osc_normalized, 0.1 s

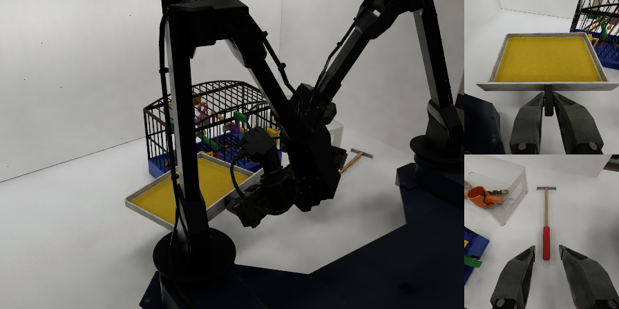R 210 -175 81, 24 -72 -65, -95 -33 2, 37. L 101 152 154, 79 23 -57, 30 -95 3, 12. Camera -485 553 668, 72 -48 -50, -56 -83 0

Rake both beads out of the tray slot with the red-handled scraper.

[-0.001, -0.005, -0.017, 0.000, 0.000, 0.000, -0.11, 0.042, 0.037, 0.016, 0.005, -0.015, 0.044, 1.00]
